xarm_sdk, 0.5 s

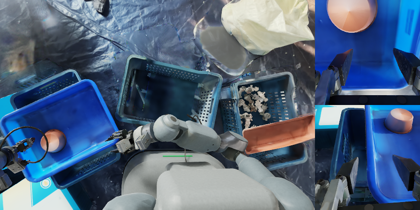R 126 334 363, -31 78 -55, 89 44 12, 51. L 149 671 372, 14 3 -99, -41 91 -3, 59. Camera 297 218 1253, 1 -11 -99, 0 -99 11
right.set_servo_cartesian([126.0, 334.5, 363.4, 167.5, -55.7, 126.8])
right.set_gripper_position(431)
left.set_servo_cartesian([148.9, 671.3, 371.8, -178.2, 7.8, -155.7])
left.set_gripper_position(496)

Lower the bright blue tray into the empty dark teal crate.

right.set_servo_cartesian([120.9, 338.7, 347.4, 167.5, -55.3, 127.0])
right.set_gripper_position(429)
left.set_servo_cartesian([154.7, 728.4, 373.0, -177.3, 16.7, -153.4])
left.set_gripper_position(424)
